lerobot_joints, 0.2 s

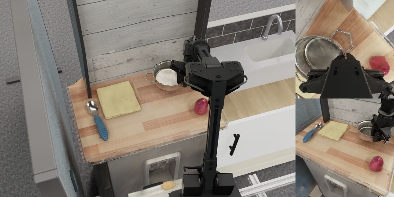R joints -15 19 14 9 51 27, 337 -75 52, 8 8 -99, -74 -66 -12, 6. Camera -283 225 897, 56 -18 -81, -30 -96 0
{"j1.pos": -15.5, "j2.pos": 19.4, "j3.pos": 14.2, "j4.pos": 8.8, "j5.pos": 50.7, "j6.pos": 26.8, "grip.pos": 12}

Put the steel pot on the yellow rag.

{"j1.pos": -13.4, "j2.pos": 18.6, "j3.pos": 15.5, "j4.pos": 8.5, "j5.pos": 49.9, "j6.pos": 28.7, "grip.pos": 0}
